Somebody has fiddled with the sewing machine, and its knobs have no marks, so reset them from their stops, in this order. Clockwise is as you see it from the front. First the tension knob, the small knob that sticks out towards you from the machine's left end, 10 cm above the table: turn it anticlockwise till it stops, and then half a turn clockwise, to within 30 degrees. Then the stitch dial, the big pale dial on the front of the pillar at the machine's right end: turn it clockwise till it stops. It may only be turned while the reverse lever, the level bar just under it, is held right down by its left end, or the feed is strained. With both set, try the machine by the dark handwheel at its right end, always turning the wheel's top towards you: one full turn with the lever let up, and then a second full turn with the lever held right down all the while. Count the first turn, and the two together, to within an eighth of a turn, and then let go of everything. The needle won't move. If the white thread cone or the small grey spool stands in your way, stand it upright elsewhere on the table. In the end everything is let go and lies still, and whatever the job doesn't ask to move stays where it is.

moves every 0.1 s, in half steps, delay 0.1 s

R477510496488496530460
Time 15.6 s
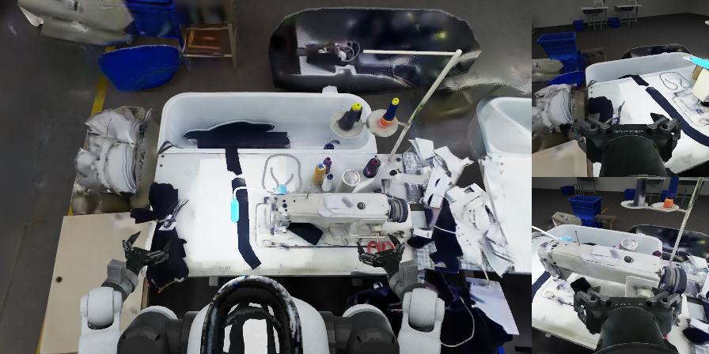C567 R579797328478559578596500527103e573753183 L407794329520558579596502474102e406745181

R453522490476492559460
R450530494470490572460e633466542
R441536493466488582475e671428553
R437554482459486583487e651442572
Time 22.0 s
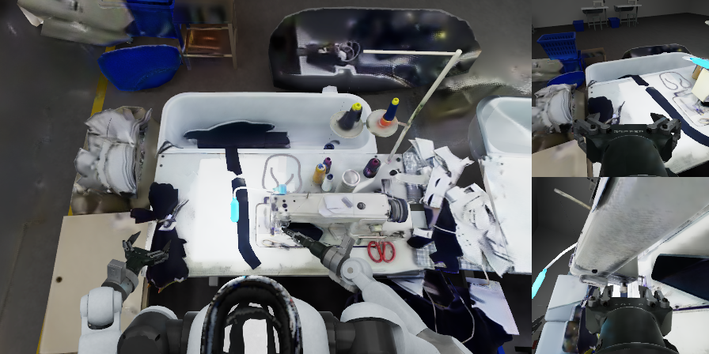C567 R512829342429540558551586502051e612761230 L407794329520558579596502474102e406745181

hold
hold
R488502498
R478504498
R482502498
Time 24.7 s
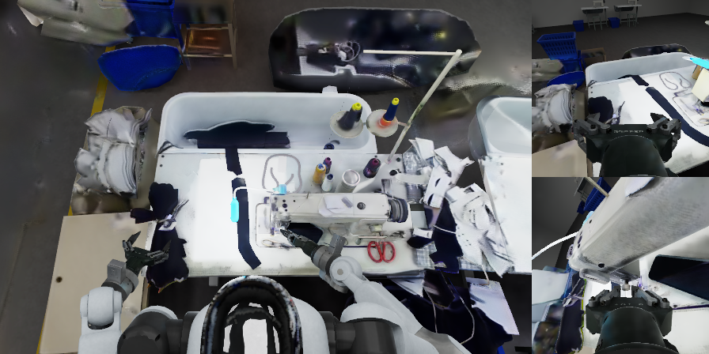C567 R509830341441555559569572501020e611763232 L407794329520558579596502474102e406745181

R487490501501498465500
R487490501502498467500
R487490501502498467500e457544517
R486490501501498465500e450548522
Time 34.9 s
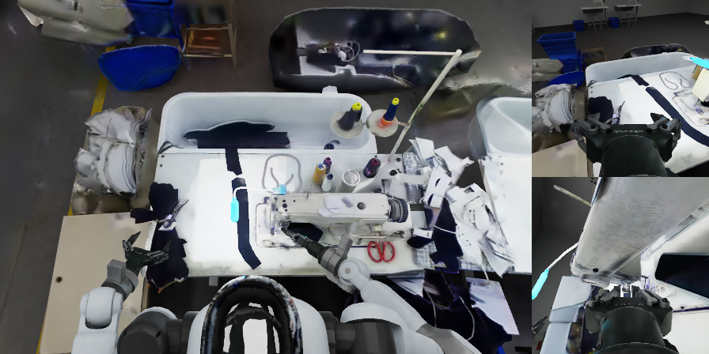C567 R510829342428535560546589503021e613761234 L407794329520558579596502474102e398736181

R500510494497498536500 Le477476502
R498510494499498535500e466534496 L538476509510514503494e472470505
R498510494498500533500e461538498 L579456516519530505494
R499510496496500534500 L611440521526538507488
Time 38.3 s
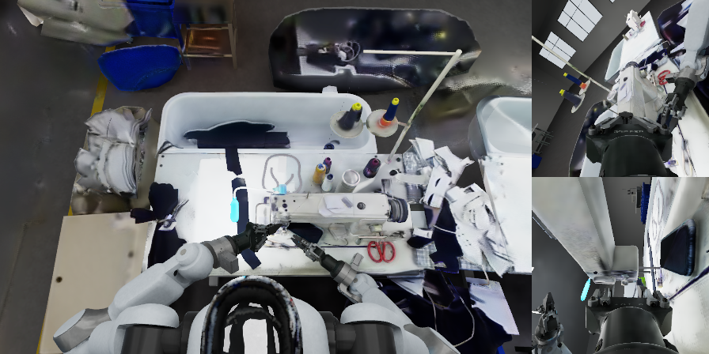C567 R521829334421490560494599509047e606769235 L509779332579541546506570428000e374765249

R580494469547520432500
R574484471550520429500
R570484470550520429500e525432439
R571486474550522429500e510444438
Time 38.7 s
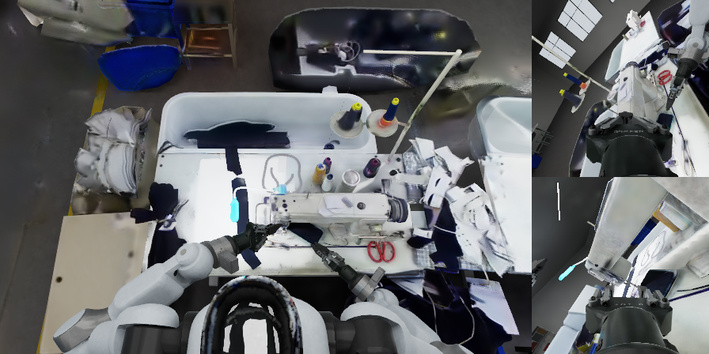C567 R539830328430507571547580538047e616754225 L509779332579541546506570428000e374765249

R579492478548524430500
R593502479539526429500
R605512483534528427500e458486415
R604526491518528441500e435508405
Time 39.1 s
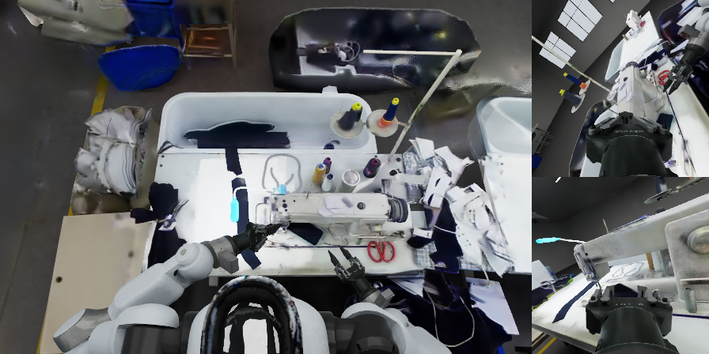C567 R557831324450515585585526545047e616745214 L509779332579541546506570428000e374765249

R613538503505534457500
R595542508492528475500
R575544509485524489500e465514471
R553534509484518493500e464516473
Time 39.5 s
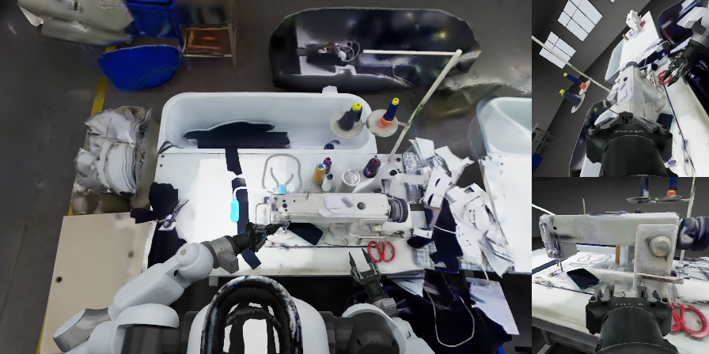C567 R577839324473526593596500527047e608746202 L509779332579541546506570428000e374765249

R542522507490514495500
R520506507497506499500
R503500503
hold
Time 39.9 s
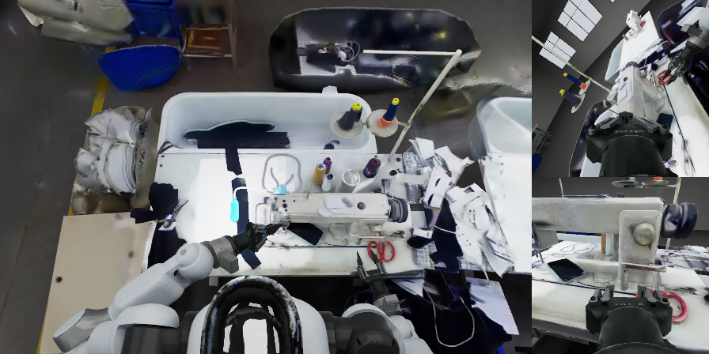C567 R584844325481533593598499520047e604748199 L509779332579541546506570428000e374765249

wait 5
R493508520
R487516539
R486516546
R489518543
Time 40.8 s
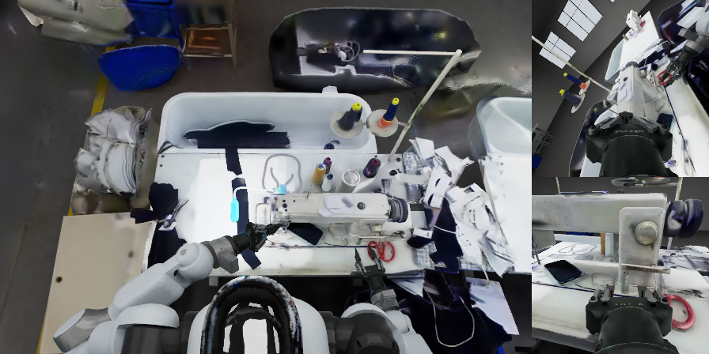C567 R582845331482532593598499520047e602752201 L509779332579541546506570428000e374765249

R494514535e481532512
R495510526e481526505
R500506515500502500495
R501504508500500500495
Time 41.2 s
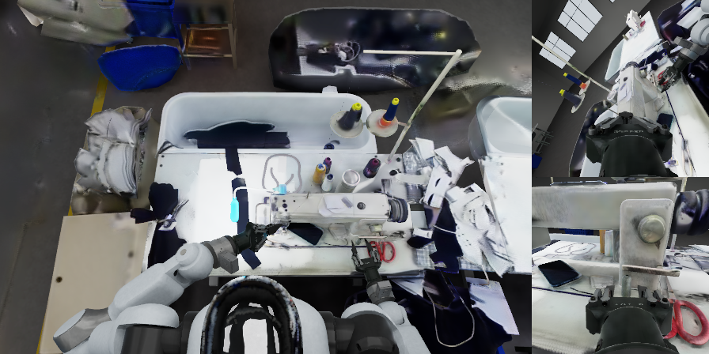C567 R581848337481532593598499520047e600758204 L509779332579541546506570428000e374765249

R501502502499500498490
R500502500499500498490
R498500501500500500490
R498500501498500501490
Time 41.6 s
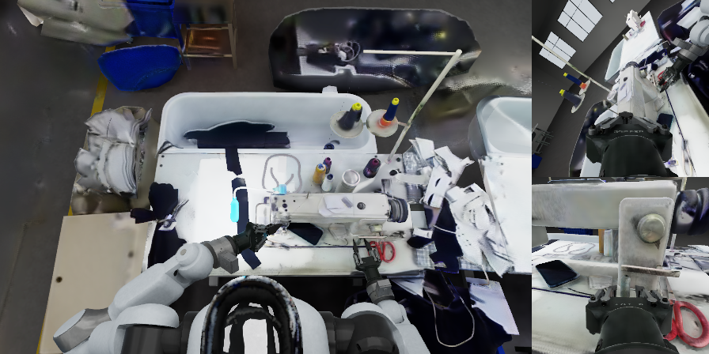C567 R581848338482532593598499520036e599759205 L509779332579541546506570428000e374765249

R498500501498500501490
R498498501500500500490
R500500500500500500490
R502500499500500500490
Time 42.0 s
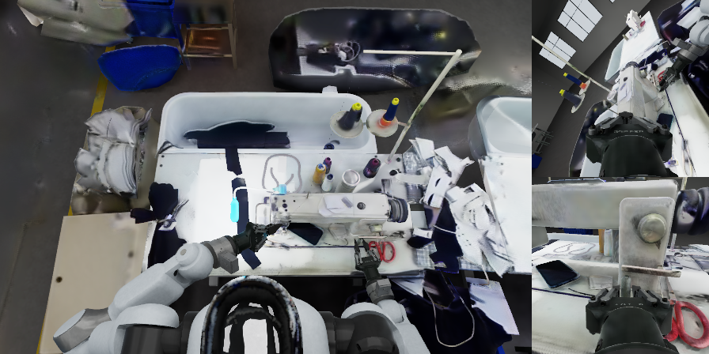C567 R581848338482533593598499519023e599759205 L509779332579541546506570428000e374765249

R502500499500500500490
R500500500500500500491
R500500500500500500492
R502500499500500500495
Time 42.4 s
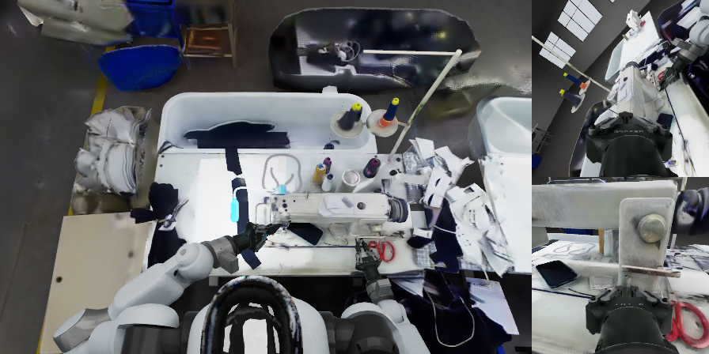C567 R581848338482533593598499520016e599758204 L509779332579541546506570428000e374765249

R499496487500500500495
R499490477500500500505
R492488464
R487488456
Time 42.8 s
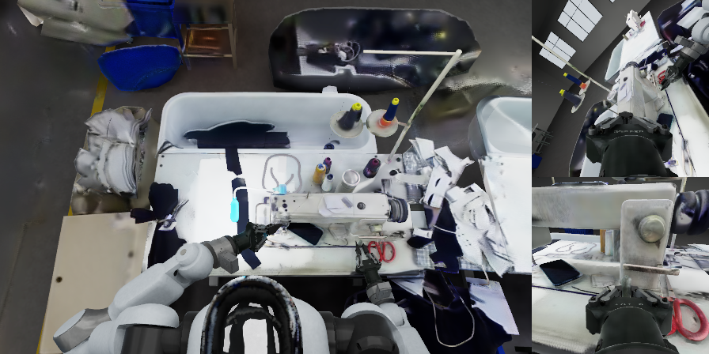C567 R581847334482533593598499520016e599756202 L509779332579541546506570428000e374765249

R474492450
R464492452e469486459
R463498461e464496463
R468504467
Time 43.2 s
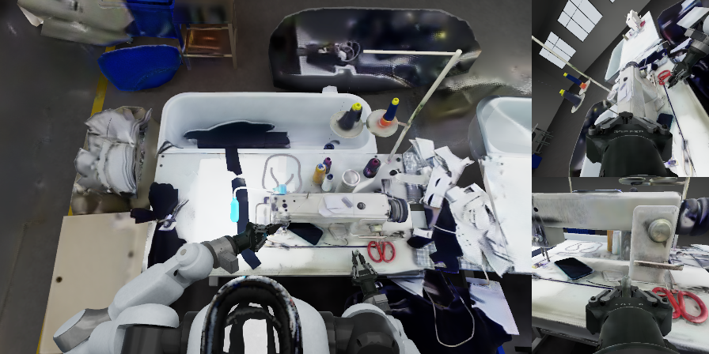C567 R575846325482533593598499520016e596753196 L509779332579541546506570428000e374765249

R478504476
R479506480
R489506489
R496508495e480510493
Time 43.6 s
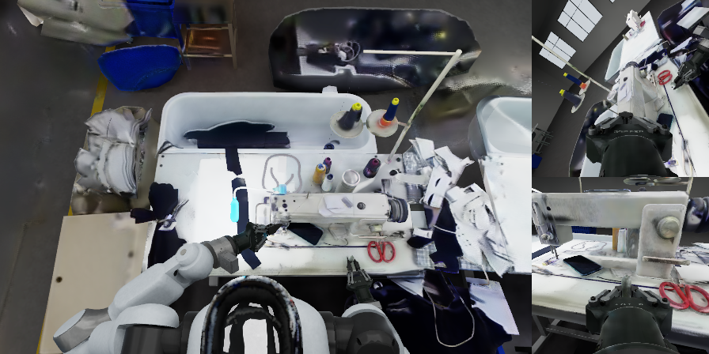C567 R571847320482533593598499520016e592753193 L509779332579541546506570428000e374765249

R499508498e478510494
R503506501
R503504503
hold
